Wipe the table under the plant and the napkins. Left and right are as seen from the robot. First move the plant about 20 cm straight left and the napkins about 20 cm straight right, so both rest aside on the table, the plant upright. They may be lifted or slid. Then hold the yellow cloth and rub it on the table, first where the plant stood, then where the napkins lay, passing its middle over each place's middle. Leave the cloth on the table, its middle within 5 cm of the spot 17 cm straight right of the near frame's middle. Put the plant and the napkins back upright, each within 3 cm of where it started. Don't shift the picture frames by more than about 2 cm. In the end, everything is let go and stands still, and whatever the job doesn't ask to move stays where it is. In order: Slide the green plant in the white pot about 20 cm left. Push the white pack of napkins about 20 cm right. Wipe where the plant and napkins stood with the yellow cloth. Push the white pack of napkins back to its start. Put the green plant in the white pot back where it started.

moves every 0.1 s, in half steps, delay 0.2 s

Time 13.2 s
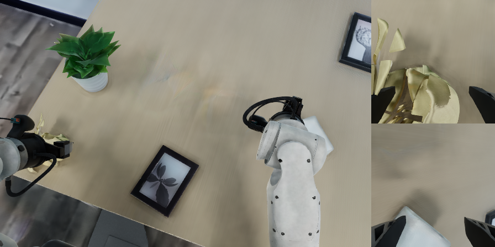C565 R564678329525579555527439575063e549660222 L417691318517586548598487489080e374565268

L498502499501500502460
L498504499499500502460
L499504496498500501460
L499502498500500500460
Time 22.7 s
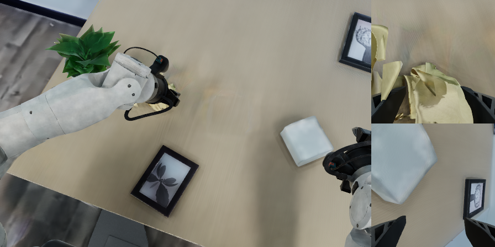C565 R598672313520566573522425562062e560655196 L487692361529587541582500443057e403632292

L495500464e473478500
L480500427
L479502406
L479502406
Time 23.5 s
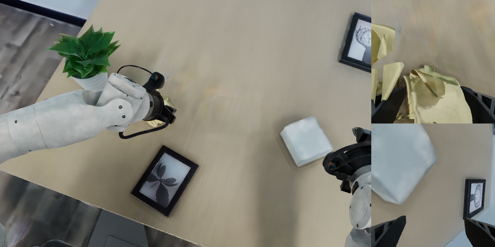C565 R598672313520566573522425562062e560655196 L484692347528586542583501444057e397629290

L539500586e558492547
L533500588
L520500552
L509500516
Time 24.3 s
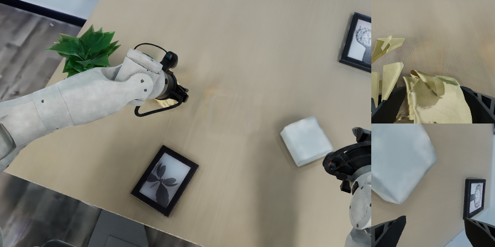C565 R598672313520566573522425562062e560655196 L491692360528586542583500444056e406629296

L492504440
L505504475
L523504526
L536502562
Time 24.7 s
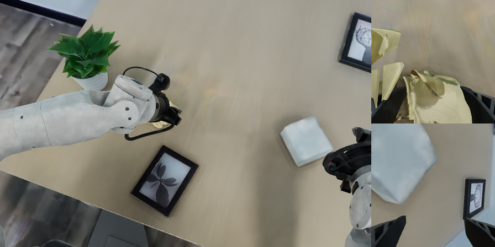C565 R598672313520566573522425562062e560655196 L487692346528586542583501444056e399627292

L542500541500504500490
L542500506500506500490
L575500477499512498490
L602500464500518500490
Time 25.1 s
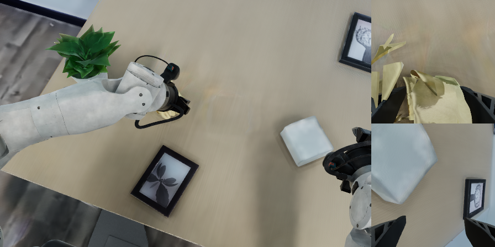C565 R598672313520566573522425562062e560655196 L494693353529586541582500442056e406629296

L616502456498520501490
L615502458498520499490
L614502461499520498490
L611502460500520500490e584492520
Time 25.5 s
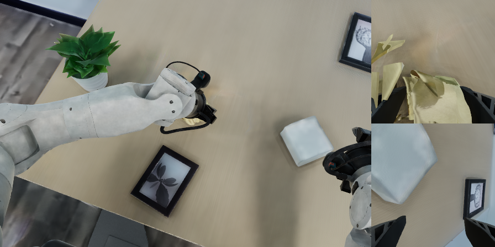C565 R598672313520566573522425562062e560655196 L514692347533586538575501433056e419632299

L586502467498516501490e564484518
L558500478498510501490
L526502490
L510500493
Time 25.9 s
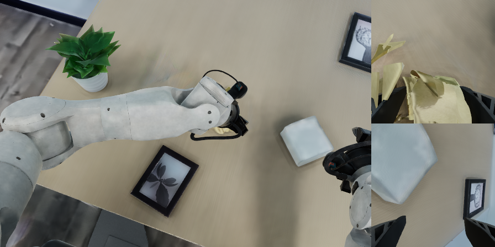C565 R598672313520566573522425562062e560655196 L533693341537586534566501425056e433632302

hold
hold
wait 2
L516500533
L532500570
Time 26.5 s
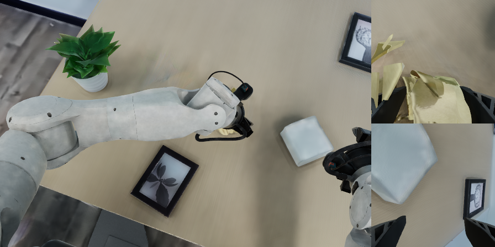C565 R598672313520566573522425562062e560655196 L535693340537587533566501424056e436631303

L519500555
L503500522
L490502467e480496504
L479500431e462506499
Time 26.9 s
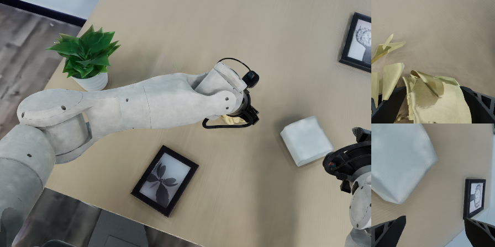C565 R598672313520566573522425562062e560655196 L540693348538587532565499424056e441628304

L476502409
L476504403
L489506436
L501506475
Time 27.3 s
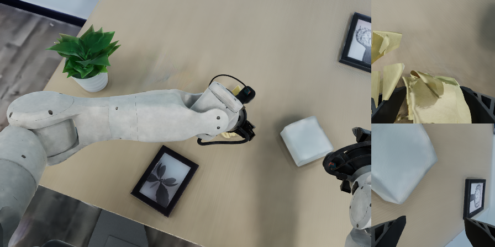C565 R598672313520566573522425562062e560655196 L535692335537586534566501425056e436630304

L517506528
L532504563
L531504589
L527504596
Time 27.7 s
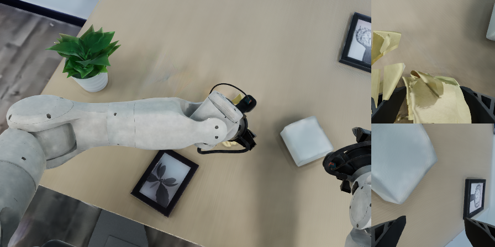C565 R598672313520566573522425562062e560655196 L538693333539587532564499424056e436630303

L512504561
L501504523e512480511
L488504466e482496503
L476502430
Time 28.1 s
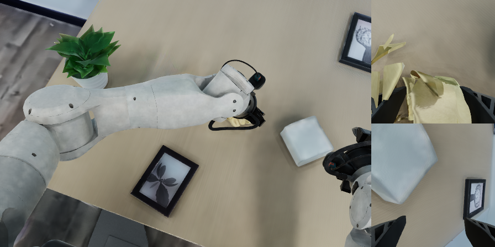C565 R598672313520566573522425562062e560655196 L543693347538587532565499424056e444627305

L475506405
L478506400
L489508436
L500508473
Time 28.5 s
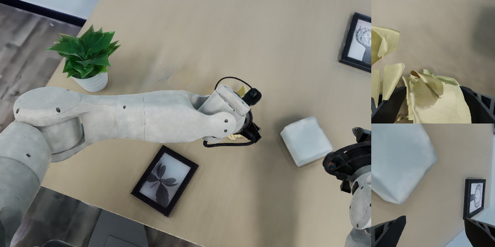C565 R598672313520566573522425562062e560655196 L539692334537586534566501425056e439628305

L516506526
L530506562
L514506552
L495506525
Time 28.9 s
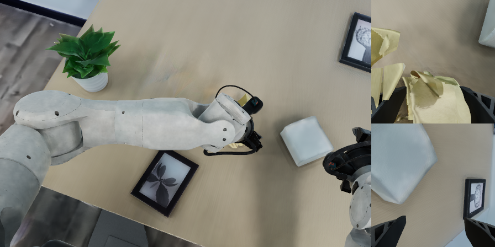C565 R598672313520566573522425562062e560655196 L541693332539586532564499423056e439629304

L494504506
L494504506
L494504506
L494504506
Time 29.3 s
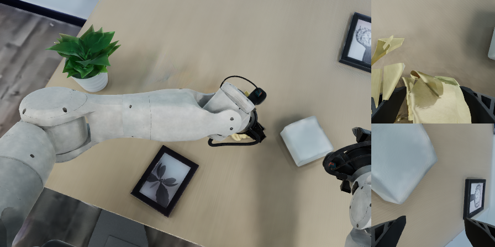C565 R598672313520566573522425562062e560655196 L543693336539586532565499424056e442627305

L494504506
L494504506
L494504506
L494504506
L494504506
L494504506
L494504506
L494504506
L494504506
L493494498
L493486490
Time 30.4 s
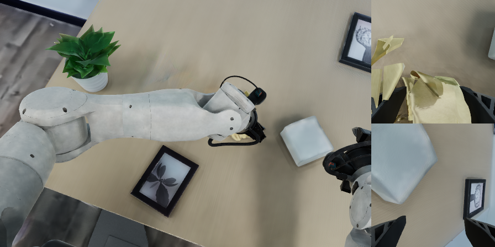C565 R598672313520566573522425562062e560655196 L543693336539586532565499424056e442627305

L491464465500502500490
L494444445
L496450418501514496490
L494468397501526496490
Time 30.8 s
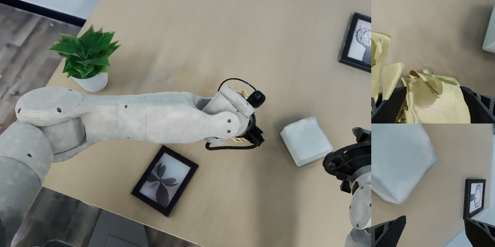C565 R598672313520566573522425562062e560655196 L540689332537587532565501424055e440628305

L485488383500532500490
L483494378502534499490
L483496378501534498490
L484496379499534498490e485498500
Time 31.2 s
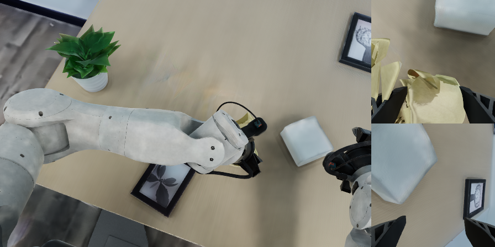C565 R598672313520566573522425562062e560655196 L538684310543587525550500413054e434628304

L489502403499526498490e495494504
L493506429501520498460
L494520452502512499460
L495534464502504499460
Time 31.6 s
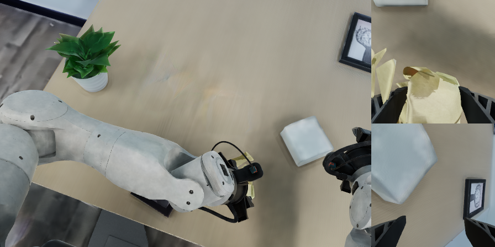C565 R598672313520566573522425562062e560655196 L535685288547587515530499405051e432629304

L499532475
L501526483e504502499
L501514491498500499529e503496503
L499506496498500501529
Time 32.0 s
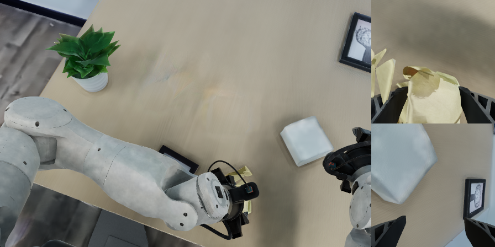C565 R598672313520566573522425562062e560655196 L534691281548587514527501404051e432632302

L498502501500500500523
L501498504502500499505
L503496503
L503496503
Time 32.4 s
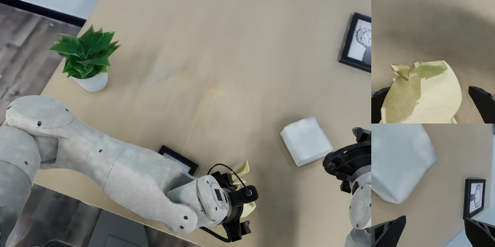C565 R598672313520566573522425562062e560655196 L533693280548587513527500404079e432631302

L502496501
L498490501
L496484499
L491478499
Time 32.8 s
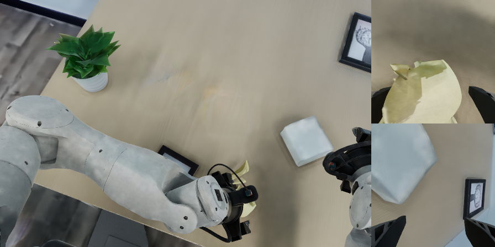C565 R598672313520566573522425562062e560655196 L533692280548587513527500404079e432631303

L487474498
L487470498
L487470498
L486462496499506498500
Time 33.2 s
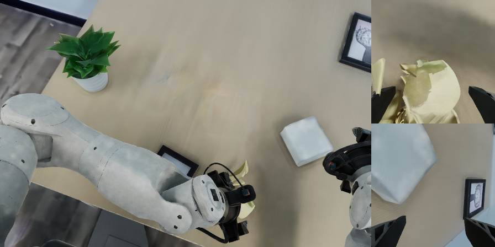C565 R598672313520566573522425562062e560655196 L531688279548587513527500404079e430630303

L484456495500512500500e484460522
L478436496502522499500e478440530
L472420496504530499500
L479432500501522498500
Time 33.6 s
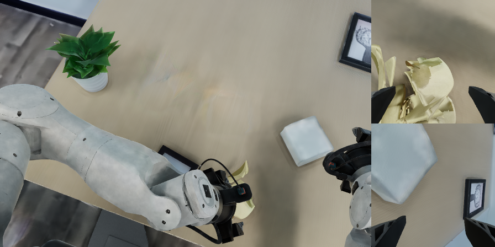C565 R598672313520566573522425562062e560655196 L527680278548587509520499402079e427625306

L487454500501512498500
L494478500e496462514
L500492500e501470510
hold
